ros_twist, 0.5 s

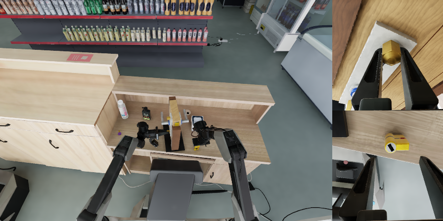R 430 -200 100, 25 4 -97, 16 -99 0, 49. L 507 8 131, 12 -99 -1, 87 11 -49, 19. Camera -59 5 1013, 65 1 -76, 1 -100 0

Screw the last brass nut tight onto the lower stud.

right_twist: {linear: {x: 0.000, y: 0.000, z: 0.000}, angular: {x: 0.00, y: 0.00, z: 0.00}}
right_gripper: {position: 0.049}
left_twist: {linear: {x: 0.001, y: 0.005, z: 0.002}, angular: {x: 0.00, y: -0.01, z: 0.00}}
left_gripper: {position: 0.031}
